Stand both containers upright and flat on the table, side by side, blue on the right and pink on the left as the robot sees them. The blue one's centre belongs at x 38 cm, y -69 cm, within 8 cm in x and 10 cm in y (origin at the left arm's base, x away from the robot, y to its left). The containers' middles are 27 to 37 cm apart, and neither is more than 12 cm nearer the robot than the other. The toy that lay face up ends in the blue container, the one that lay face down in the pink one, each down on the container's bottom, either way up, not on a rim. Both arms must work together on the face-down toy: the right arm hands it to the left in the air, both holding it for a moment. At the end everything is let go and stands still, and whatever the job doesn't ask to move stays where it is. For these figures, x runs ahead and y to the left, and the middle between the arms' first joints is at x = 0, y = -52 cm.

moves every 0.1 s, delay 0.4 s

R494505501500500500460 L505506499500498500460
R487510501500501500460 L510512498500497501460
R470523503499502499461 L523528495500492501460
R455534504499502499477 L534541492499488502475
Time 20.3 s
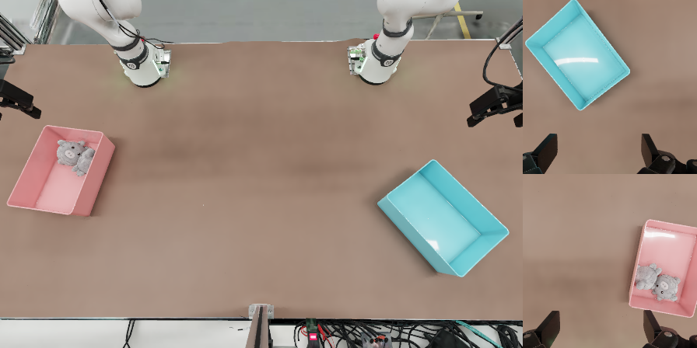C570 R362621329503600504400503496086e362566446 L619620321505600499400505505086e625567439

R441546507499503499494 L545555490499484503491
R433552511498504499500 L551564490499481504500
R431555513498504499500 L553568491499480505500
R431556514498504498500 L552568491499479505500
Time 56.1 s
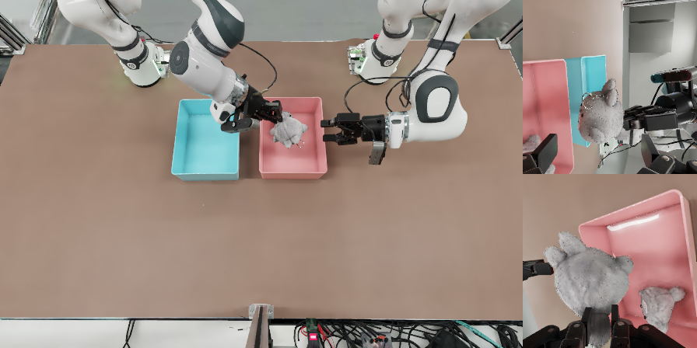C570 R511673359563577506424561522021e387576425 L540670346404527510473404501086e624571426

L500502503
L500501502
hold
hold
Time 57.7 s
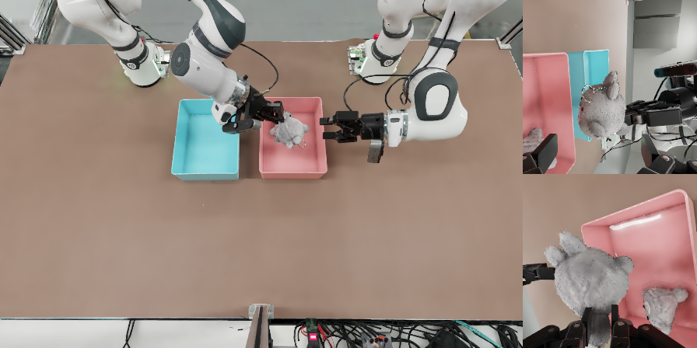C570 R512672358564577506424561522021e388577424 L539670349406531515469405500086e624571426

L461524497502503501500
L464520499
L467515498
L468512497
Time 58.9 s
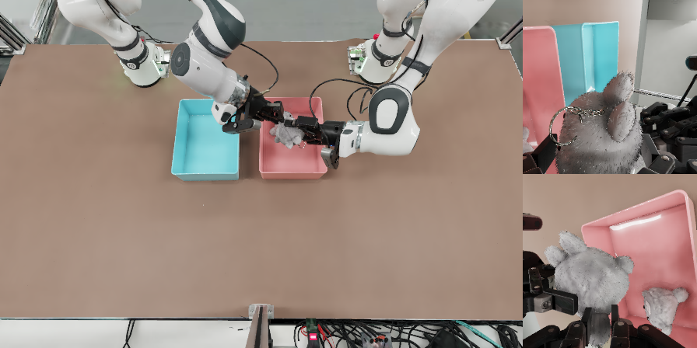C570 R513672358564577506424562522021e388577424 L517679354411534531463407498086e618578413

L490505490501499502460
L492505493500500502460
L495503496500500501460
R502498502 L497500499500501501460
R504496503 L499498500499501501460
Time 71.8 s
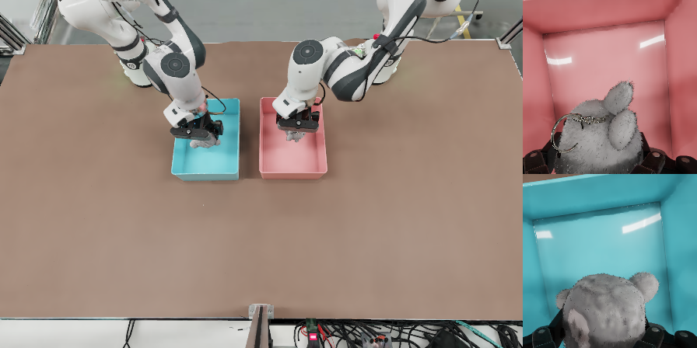C570 R445712364501600499401501511071e382572433 L528708367502600499401502512075e608575423

R497509502 L489514503499502502490
R497502501 L490510503499502502490
R497498500 L491506503499502502490
R497497500 L491505504
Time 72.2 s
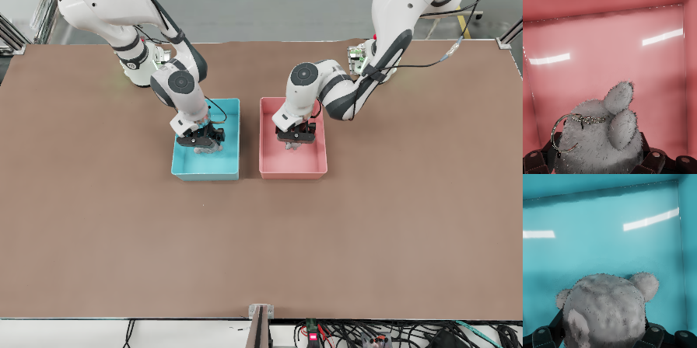C570 R444726365501600500400501510071e387576425 L528722367502600500401502511075e606581414

R497497500 L491505504
R497497500 L491505505
R497497501500500501515 L491505505499502502514
R497497501501500501515 L491504505499502502511
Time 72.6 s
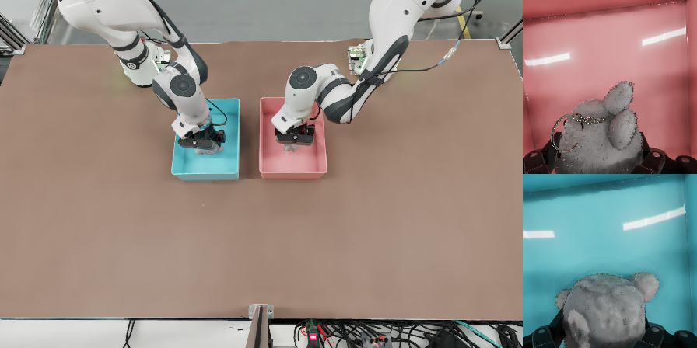C570 R444729366501600500400501509071e388578423 L527724367502600500401502511075e605582412

R497497501501500501515 L493504505500501502511
R497497501501500501512 L496503504500501501509
R497497502 L499502502
R497497502
R498498502
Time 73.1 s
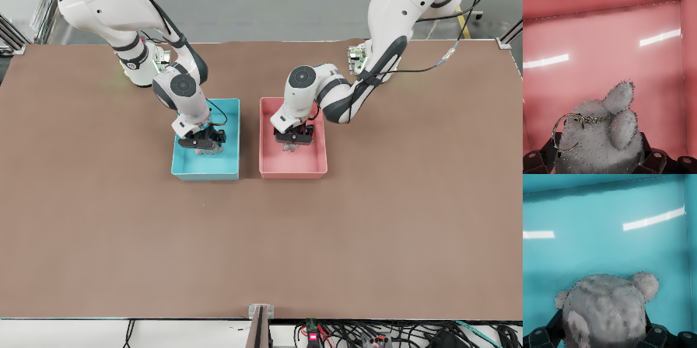C570 R444729365501600500400501510080e388578423 L526724367501600500401501512082e604583412

R499497502
R499497501
R499497501
R500497501
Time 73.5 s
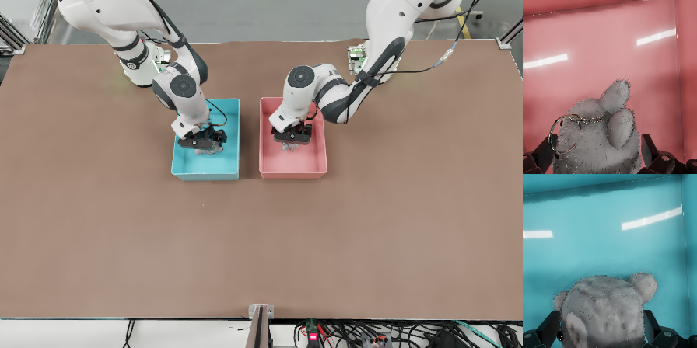C570 R444729365500600500400500510086e388578423 L525725368500600500401500513086e604583412

R500498501
hold
hold
R500501502
R500501502
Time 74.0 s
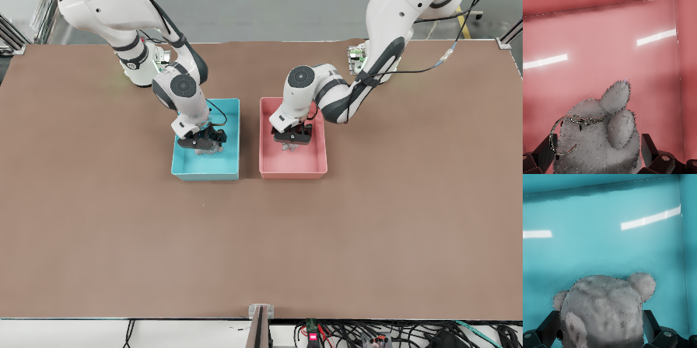C570 R444728365500600500400500510086e388577423 L525725368500600500401500513086e604583412

R500501502
R500501502
R499501502
R500501502
hold
R500495501 L500494500
R500490500 L500490500
R500476500 L500476500
R499464500 L500463500
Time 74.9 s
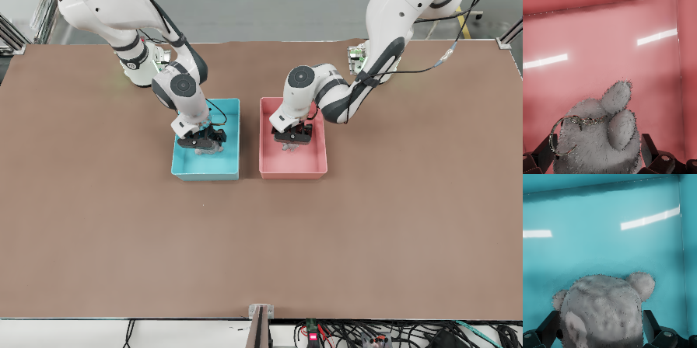C570 R443728366499600500400499509086e388577423 L525725368500600500401500513086e604583412

R499445500 L502443501
R498432501 L505428502
R492421502 L513417504
R486416503 L519412506
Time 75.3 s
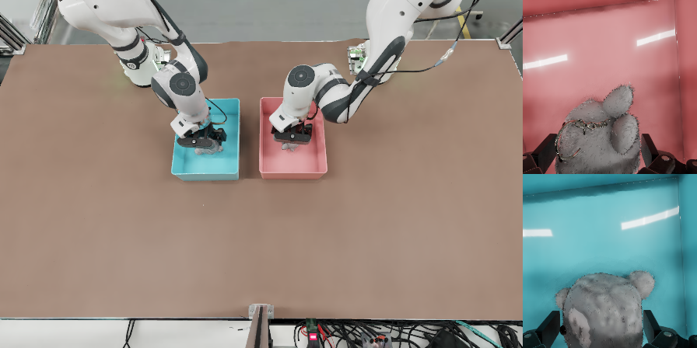C570 R444726366500600501400500509086e387576425 L524724368500600499401500513086e604582413

R471419506 L534415510
R458423508 L547421515
R449434510 L557433518
R445443511 L562443521
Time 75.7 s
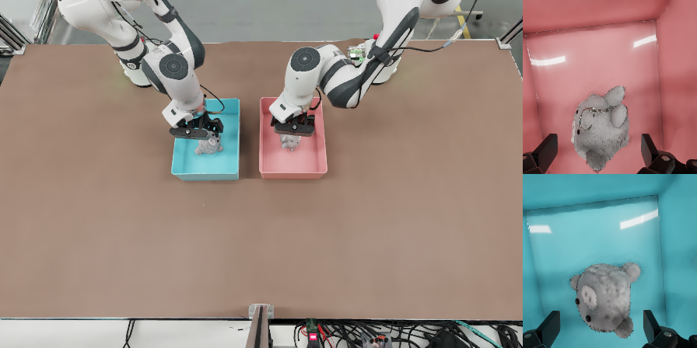C570 R443707366499600501400499509086e380570437 L524706367499600499401499512086e608575423

R455458510 L552457519
R467470508 L540467517
R482484504 L523479513
R493493501 L510489511502502502500
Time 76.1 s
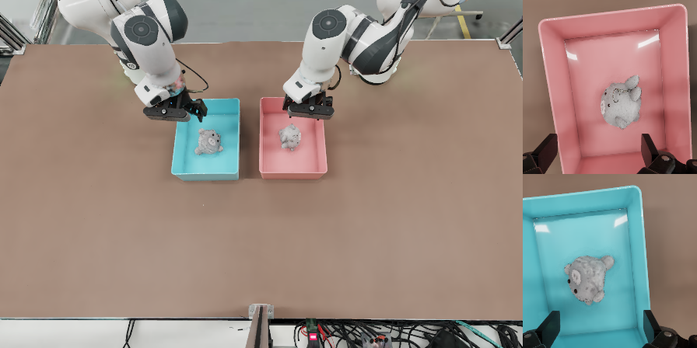C570 R432684368499600501400499509086e369565454 L535684368500600500401500512086e612567444

R498499498 L501494509503502502500
R500500496 L498496509504502502500
R501499495 L497495508503502502500
R502498495 L497495507503502502500
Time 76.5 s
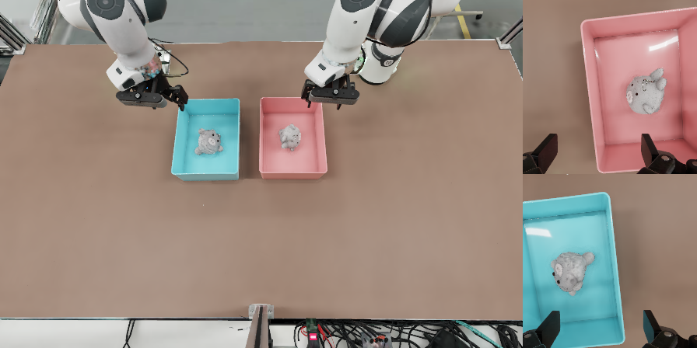C570 R421674371499600500400499509086e362565466 L547675371502600497401502511086e615566461

R502498495 L497494506503502502500
R502499496 L499494504
R503499496 L499494501
R504499497 L499495500
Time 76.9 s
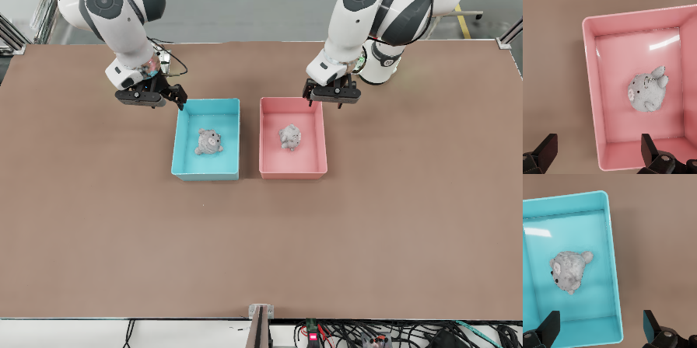C570 R421675372499600500400499509086e361565467 L548676372501600498401502512086e615566462

R504500498 L499497500
R504501499
R503502499
R502502499
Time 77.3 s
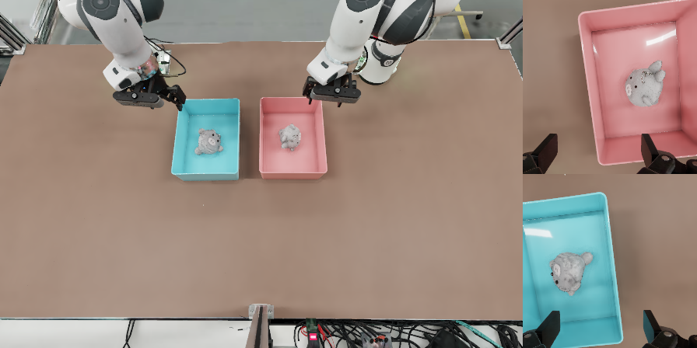C570 R420674371500600500400500510086e361565467 L548675373500600500401500513086e615566463

R501502498
R500501498
hold
hold
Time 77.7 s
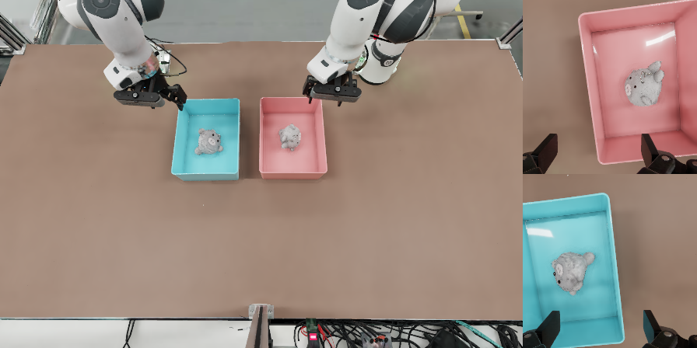C570 R421674371500600500400500509086e361565467 L548674373500600500401500513086e615566463

hold
hold
hold
hold
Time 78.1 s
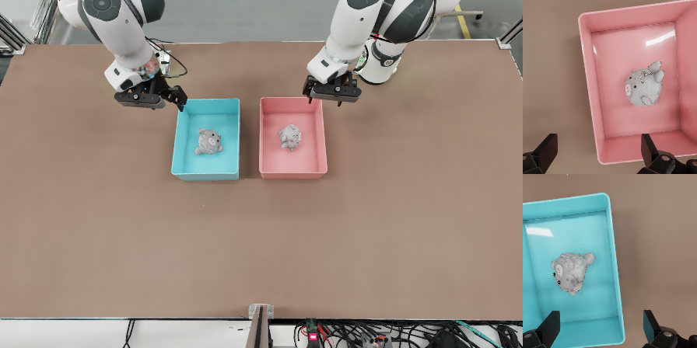C570 R421674370500600501400500509086e361565466 L548674373500600500401500513086e615566463

hold
hold
hold
hold
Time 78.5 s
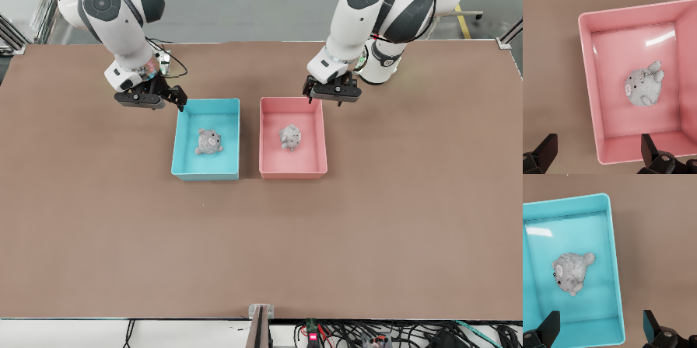C570 R421674370500600501400500509086e361565466 L548674373500600500401500513086e615566463

hold
hold
hold
hold
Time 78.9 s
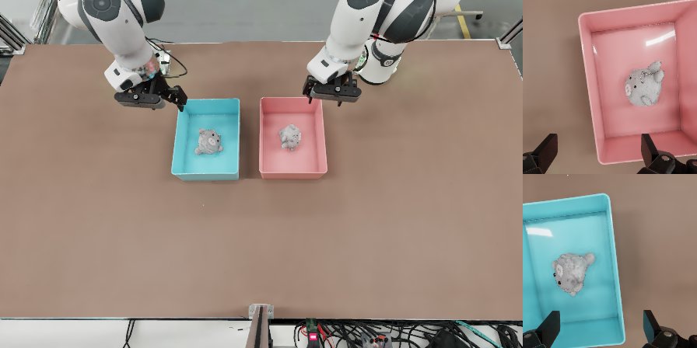C570 R421674370500600501400500509086e361565466 L548674373500600500401500513086e615566463

hold
hold
hold
hold
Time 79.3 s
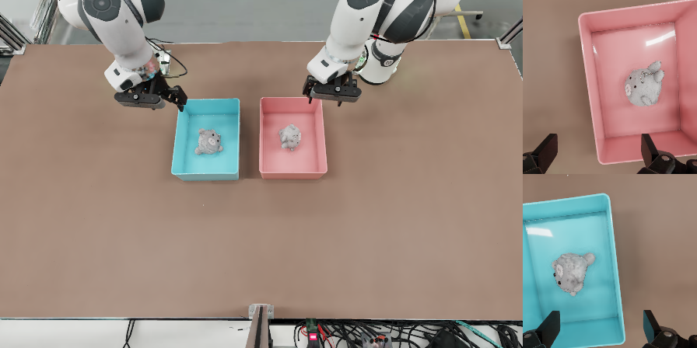C570 R421674370500600501400500509086e361565466 L548674373500600500401500513086e615566463

done
